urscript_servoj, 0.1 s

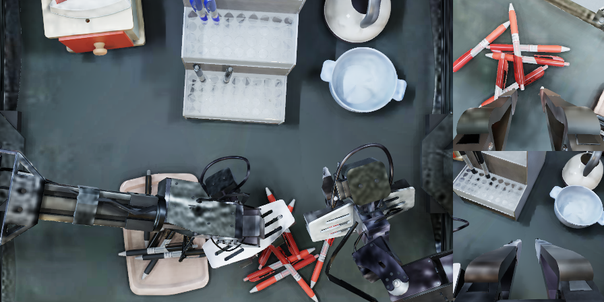R joints 30 -7 33 -44 79 116, -14 -171 170, 66 21 -72, 33 -95 2, 16. L joints -9 32 -8 -19 47 -120, -149 -70 56, -29 -27 -92, -52 85 -9, 26. Camera 1 1 852, 2 -1 -100, 1 -100 1
servoj([0.5241, -0.1267, 0.5742, -0.7654, 1.3817, 2.0316]) # right
rq_move(188) # right
servoj([-0.1501, 0.5662, -0.1388, -0.3301, 0.8266, -2.1015]) # left
rq_move(145) # left

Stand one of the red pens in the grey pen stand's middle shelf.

rq_move(190) # right
servoj([-0.1554, 0.5900, -0.2007, -0.3338, 0.8525, -2.1627]) # left
rq_move(144) # left
